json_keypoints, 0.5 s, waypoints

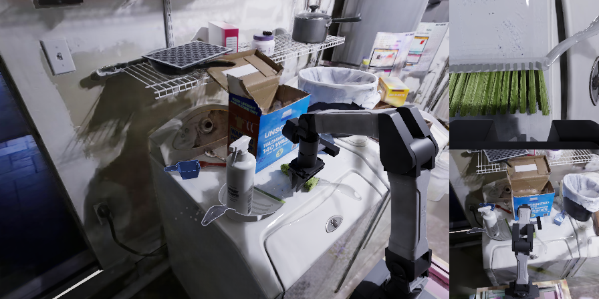R 366 -40 22, -1 -16 -99, -100 5 0, 17. Camera 17 535 610, 65 -50 -57, -61 -79 1
{"arm": {"points": [367.5, -21.0, 140.6, 384.7, -40.6, 22.0, 347.7, -38.7, 22.1]}}

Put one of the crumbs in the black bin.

{"arm": {"points": [400.7, -13.5, 146.3, 420.4, -15.6, 26.5, 382.7, -17.0, 26.2]}}
